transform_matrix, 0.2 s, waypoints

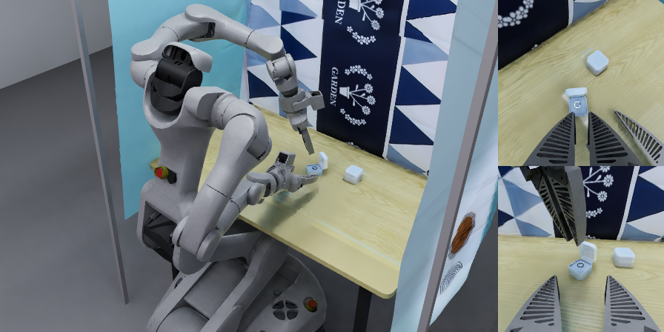R 280 -76 52, 91 14 -39, 15 -99 0, 85. L 339 -51 115, 26 -19 -95, -60 -80 0, 23. Base. Camera -1091 -1084 1239, 61 56 -56, 68 -73 0
right matrix: 0.385 0.154 0.910 0.280 0.057 -0.988 0.144 -0.076 0.921 -0.003 -0.389 0.052; gripper: 0.085
left matrix: 0.759 -0.598 0.257 0.339 -0.566 -0.801 -0.194 -0.051 0.322 0.002 -0.947 0.115; gripper: 0.023
base: 0.000 0.000 0.000

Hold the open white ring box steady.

right matrix: 0.384 0.160 0.910 0.304 0.066 -0.987 0.146 -0.068 0.921 0.004 -0.389 0.040
left matrix: 0.783 -0.582 0.219 0.341 -0.559 -0.813 -0.162 -0.048 0.273 0.005 -0.962 0.101; gripper: 0.022
